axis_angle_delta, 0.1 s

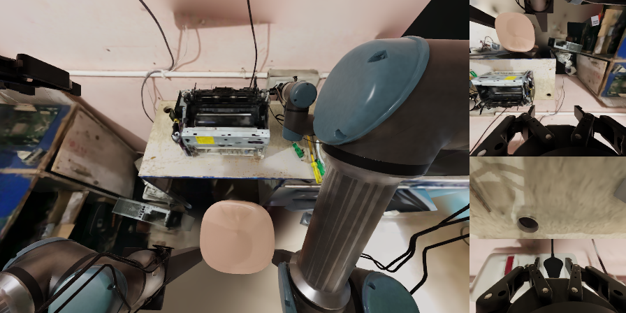R 753 -200 72, 76 0 -65, 0 100 0, 62. L 378 365 413, 46 1 -89, 0 100 1, 88. Camera 122 1 651, 43 2 -90, 2 -100 -1

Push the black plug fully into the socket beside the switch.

right position: 0.3 0.1 -0.3; rotation: 0.00 0.72 -0.70 0.2; gripper: 6.2
